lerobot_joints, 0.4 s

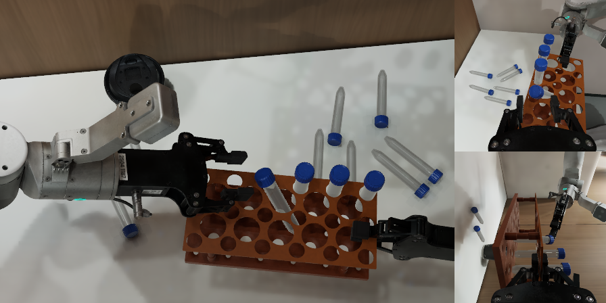R joints 35 65 -48 -90 -34 -57 -14, 437 -141 222, 24 97 0, -1 0 100, 4. L joints -95 41 102 -77 -81 9 -53, 501 -1 268, 4 -93 -37, -100 -6 4, 37. Camera 208 35 970, 42 -4 -91, -10 -100 0
{"right_j1.pos": 35.2, "right_j2.pos": 64.7, "right_j3.pos": -47.7, "right_j4.pos": -90.2, "right_j5.pos": -33.8, "right_j6.pos": -57.0, "right_j7.pos": -14.3, "right_grip.pos": 6, "left_j1.pos": -95.2, "left_j2.pos": 40.6, "left_j3.pos": 101.5, "left_j4.pos": -77.3, "left_j5.pos": -81.1, "left_j6.pos": 8.7, "left_j7.pos": -53.2, "left_grip.pos": 53}

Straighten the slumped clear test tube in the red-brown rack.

{"right_j1.pos": 35.2, "right_j2.pos": 64.7, "right_j3.pos": -47.7, "right_j4.pos": -90.2, "right_j5.pos": -33.8, "right_j6.pos": -57.0, "right_j7.pos": -14.3, "right_grip.pos": 0, "left_j1.pos": -94.1, "left_j2.pos": 39.2, "left_j3.pos": 101.2, "left_j4.pos": -75.0, "left_j5.pos": -87.5, "left_j6.pos": 16.2, "left_j7.pos": -53.6, "left_grip.pos": 54}
